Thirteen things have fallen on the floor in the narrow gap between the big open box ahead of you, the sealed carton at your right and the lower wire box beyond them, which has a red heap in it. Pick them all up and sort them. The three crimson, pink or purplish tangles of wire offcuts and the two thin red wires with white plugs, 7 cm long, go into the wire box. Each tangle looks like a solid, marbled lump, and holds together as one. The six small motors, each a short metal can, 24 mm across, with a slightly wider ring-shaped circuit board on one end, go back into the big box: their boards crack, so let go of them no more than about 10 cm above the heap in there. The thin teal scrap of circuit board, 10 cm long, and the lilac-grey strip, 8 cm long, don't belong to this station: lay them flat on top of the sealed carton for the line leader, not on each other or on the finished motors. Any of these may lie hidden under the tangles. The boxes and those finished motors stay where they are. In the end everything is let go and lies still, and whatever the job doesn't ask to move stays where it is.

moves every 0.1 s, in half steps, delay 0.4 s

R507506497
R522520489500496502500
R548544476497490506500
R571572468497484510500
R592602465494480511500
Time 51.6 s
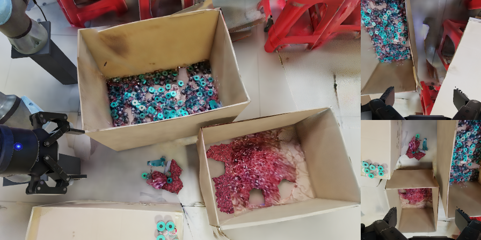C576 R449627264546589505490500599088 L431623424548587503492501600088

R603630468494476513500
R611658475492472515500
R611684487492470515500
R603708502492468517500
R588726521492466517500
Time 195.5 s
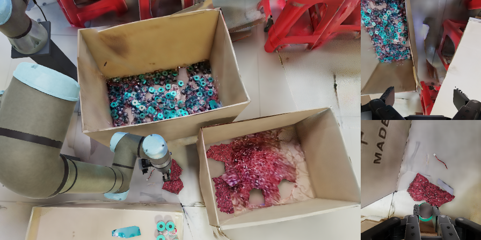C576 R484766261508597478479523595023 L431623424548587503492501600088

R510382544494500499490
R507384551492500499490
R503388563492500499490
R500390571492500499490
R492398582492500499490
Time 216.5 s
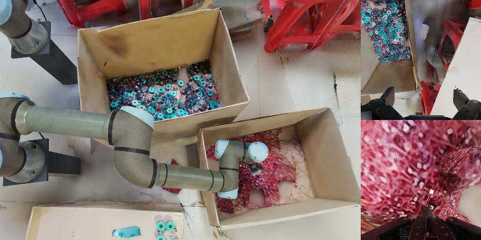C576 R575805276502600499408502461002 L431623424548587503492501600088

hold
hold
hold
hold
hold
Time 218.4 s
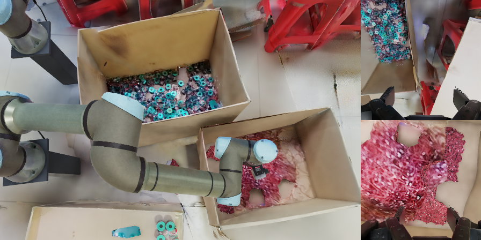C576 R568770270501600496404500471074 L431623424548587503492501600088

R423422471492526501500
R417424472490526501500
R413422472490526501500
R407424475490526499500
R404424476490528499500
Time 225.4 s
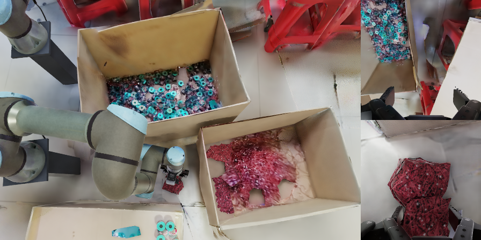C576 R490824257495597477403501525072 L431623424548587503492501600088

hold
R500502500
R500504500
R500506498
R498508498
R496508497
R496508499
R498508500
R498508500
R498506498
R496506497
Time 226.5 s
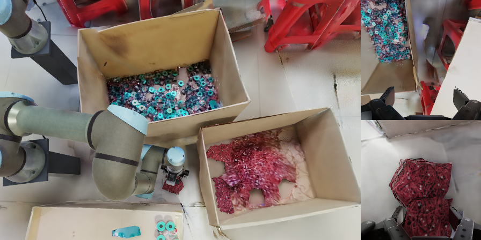C576 R491824257495597476403501525072 L431623424548587503492501600088

R498506498
R498508500
R498506500
R496506499
R496506499
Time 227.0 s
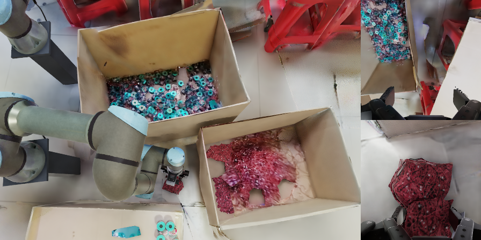C576 R491825256495597476403501525072 L431623424548587503492501600088

R496506499
R498504500
hold
hold
hold
hold
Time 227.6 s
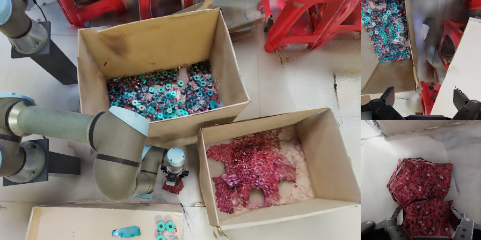C576 R490826256495597477403501525072 L431623424548587503492501600088

R498502500
R498504500
R498504498
R498504498
hold
R500504500
hold
R500504500
hold
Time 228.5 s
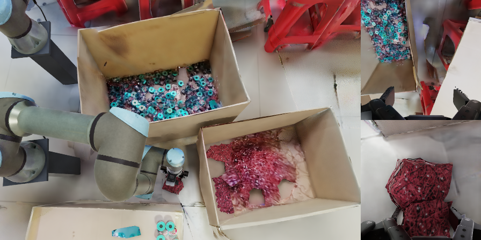C576 R490827256495597477403501525072 L431623424548587503492501600088

R500504500
R502502500
hold
hold
hold
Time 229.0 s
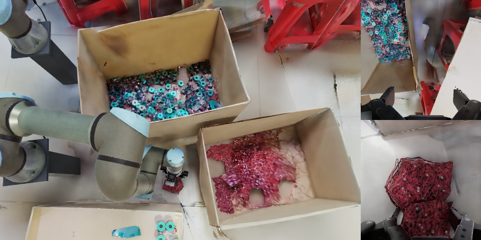C576 R490828256495597477403501525072 L431623424548587503492501600088

hold
R500498500
R500496500
R500496500
R502496500
R502496500500500500475
R502496500500500500475
R502498500500500500477
R500500500500500500483
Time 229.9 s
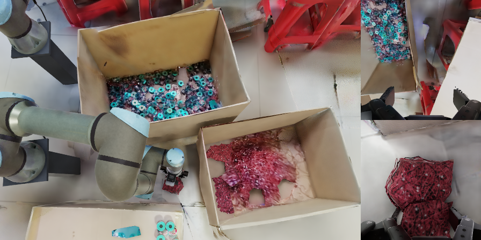C576 R490828256495597477403501525072 L431623424548587503492501600088

R500500500500500500483
R500500500500500500483
hold
hold
hold
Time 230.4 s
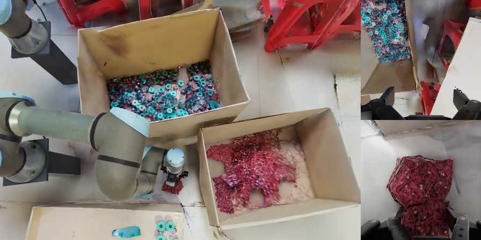C576 R490827256495597477403501525064 L431623424548587503492501600088

hold
R501488504
R501476506
R501464510
R501464510
R501476506
R502490502
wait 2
R500474500
R500450500
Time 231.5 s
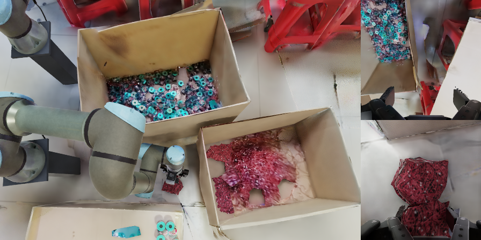C576 R490821257495597477403501525064 L431623424548587503492501600088

R498406502
R497384504
R495366507
R495368509
R494366511
R496366514
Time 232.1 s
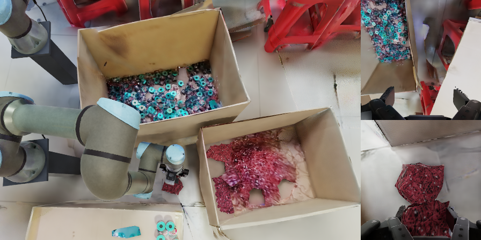C576 R490810258495597477403501525064 L431623424548587503492501600088

R500366516500508498490
R502368516499518496490
R510368518499526494490
R516368516497530492490
R528372516499532492490
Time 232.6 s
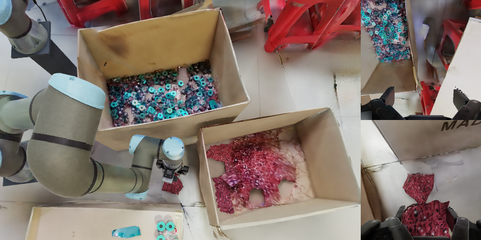C576 R489780260495597477403501526064 L431623424548587503492501600088

R536376515501534490490
R551382513503534490490
R557388512505536491490
R574394508505536493490
R580398505505536493490
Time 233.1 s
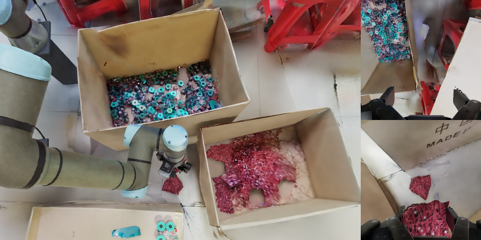C576 R492750264495597477411506546064 L431623424548587503492501600088

R589410502505532493490
R587418500505528493490
R587432498505524495490
R585440496505522497490
R555468496504514499490
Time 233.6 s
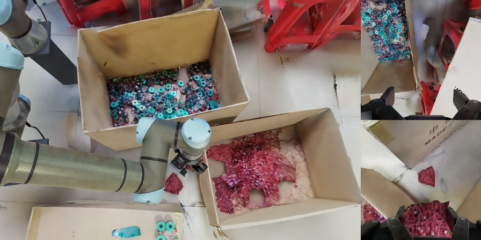C576 R507726266495598482428509569064 L431623424548587503492501600088

R523488497502506500490
R498506498
R498504498
hold
hold
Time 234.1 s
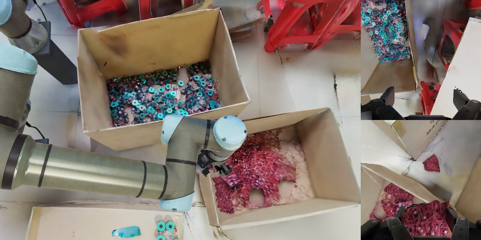C576 R524712266496599486440509580064 L431623424548587503492501600088

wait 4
R506506501500502500490
R524524503500510502490
R548552507500520502490
R569586512501530504490
R580616517501538506490
R586644522501544510490
R583670528497550510490
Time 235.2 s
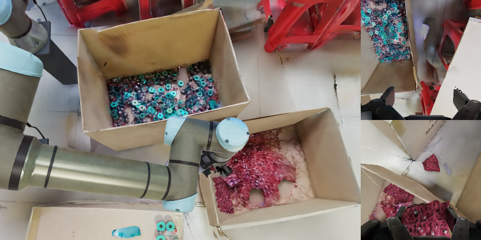C576 R527715265495599486443508582064 L431623424548587503492501600088

R572690530496554512490
R557706536494556511490
R539712540492554511490
R518712541490552511490
R498700540490548511490
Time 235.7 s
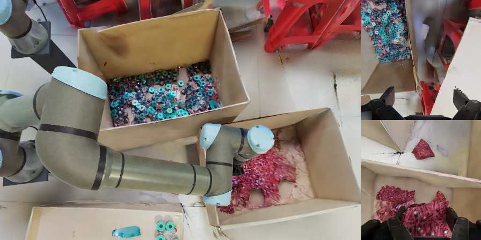C576 R545745269485598489472507596064 L431623424548587503492501600088

R485680536490542511490
R477650533491534509490
R478614525491526507490
R482572516495518503490
R491532509498508502490
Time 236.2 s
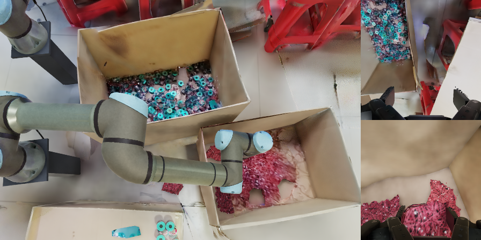C576 R551792277472596491512512598064 L431623424548587503492501600088

R497508504
hold
hold
hold
hold
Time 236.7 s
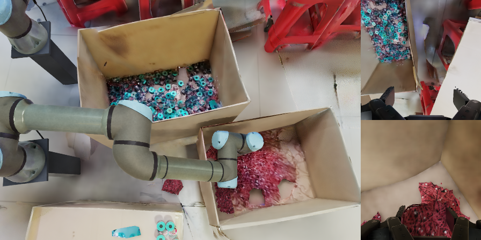C576 R547811281467594492527518595064 L431623424548587503492501600088

R500500502500500500525
R500500502500500500525
R500500502500500500525
R500500502500500500514
hold
hold
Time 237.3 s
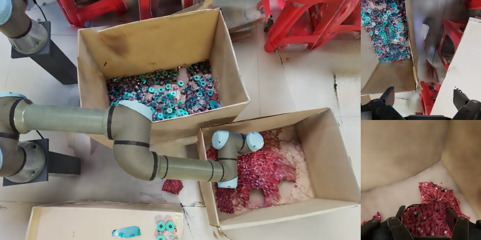C576 R547811281467594492527518595069 L431623424548587503492501600088

hold
hold
hold
hold
hold
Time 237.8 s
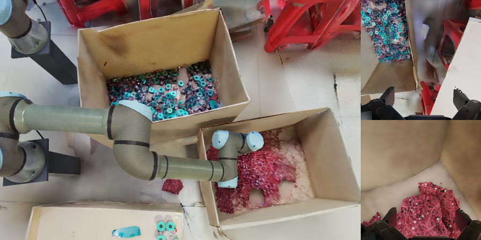C576 R547811281467594492527518595088 L431623424548587503492501600088

hold
R500476500
R500454498
R501410496
R503384494498500498500
R499366490497496495500
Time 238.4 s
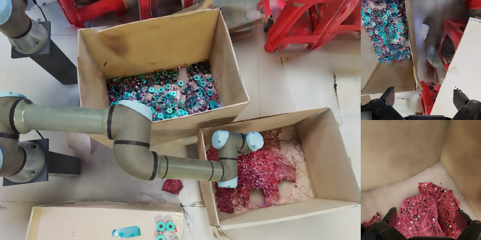C576 R547811281467594492527518595088 L431623424548587503492501600088

R500366484495492493500
R495366479495486493500
R491366477497484493500
R482370467497482495500
R477372460497480493500
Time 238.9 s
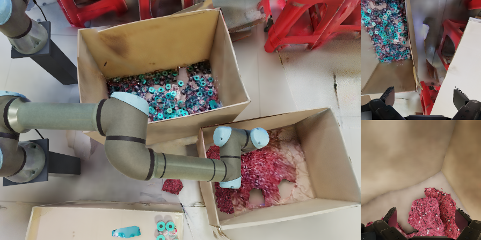C576 R546790280468594490526519595088 L431623424548587503492501600088

R470382453495480495500
R462390452495480493500
R455402449495482495500
R449408448495480495500
R445418450494482497500
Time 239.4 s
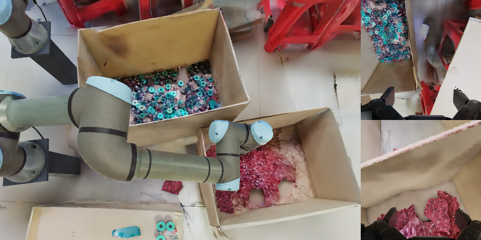C576 R542762274473595484514521597088 L431623424548587503492501600088

R440422451496482497500
R434426452496482497500
R430428452494482497500
R424430453494482497500
R420430454494482497500
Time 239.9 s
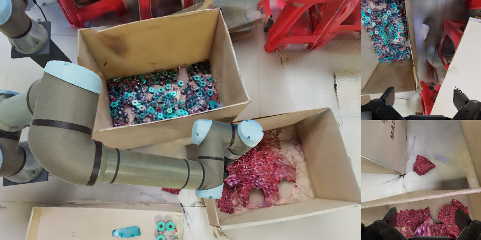C576 R531741264479595476500524597088 L431623424548587503492501600088

R413428457494482497500
R409424457494482497500
R403424458494484497500
R401422460494484499500
R437450475496490499500
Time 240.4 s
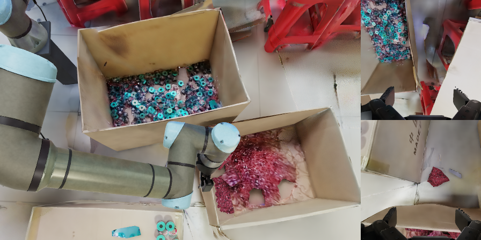C576 R513726254484594470486528595088 L431623424548587503492501600088

R476476486
R503498496
hold
hold
hold
